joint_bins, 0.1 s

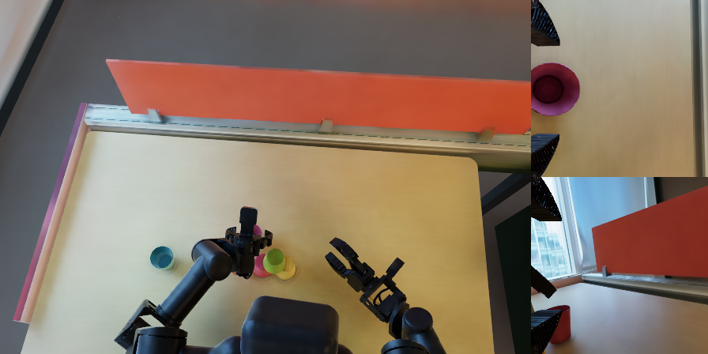R joints 18 -38 12 -96 -116 30 18, 381 -142 211, 70 71 -12, -18 0 -98, 95. L joints -9 23 -31 -108 67 50 58, 433 107 132, 56 -2 -83, -3 -100 0, 94. Camera 16 43 1495, 41 2 -91, 7 -100 1

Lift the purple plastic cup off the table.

128 128 128 128 128 128 128 229 127 126 128 131 128 128 129 229
